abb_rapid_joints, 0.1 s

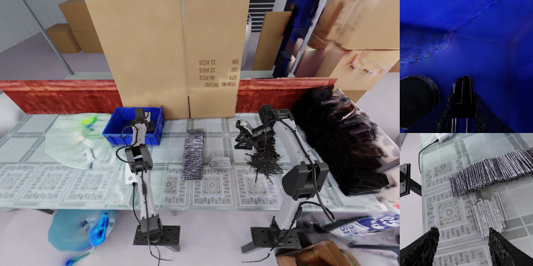R joints 6 108 112 -87 -47 -61, 351 -107 252, 0 74 -67, 94 -23 -25, 55. L joints 16 155 145 -41 6 5, 645 438 51, 63 6 -77, 13 -99 3, 22. Camera -113 57 877, 65 2 -76, 2 -100 -2
T_ROB_R: MoveAbsJ [6.4,108.3,112.4,-86.9,-46.9,-61.0], vmax, fine, tool0;
T_ROB_R: g_MoveTo 55.1;
T_ROB_L: MoveAbsJ [15.6,155.4,145.3,-40.7,6.2,5.0], vmax, fine, tool0;
T_ROB_L: g_MoveTo 22.1;

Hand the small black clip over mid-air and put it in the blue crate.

T_ROB_R: MoveAbsJ [6.5,108.9,112.5,-87.3,-46.7,-61.0], vmax, fine, tool0;
T_ROB_R: g_MoveTo 56.3;
T_ROB_L: MoveAbsJ [15.7,155.7,146.8,-40.6,5.1,4.8], vmax, fine, tool0;
T_ROB_L: g_MoveTo 40.5;
